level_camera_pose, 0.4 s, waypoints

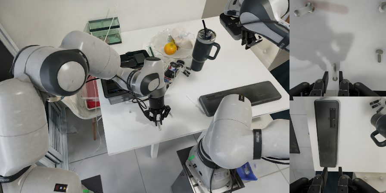R 429 551 635, 32 94 10, -29 0 96, 25. L 71 908 445, 10 91 -41, 97 1 25, 24. Camera 934, 0 83 56, 100 0 0
R607638409532594510471500596025 L518727361510591459597501525024

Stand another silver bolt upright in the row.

L518731361511590459597500525025
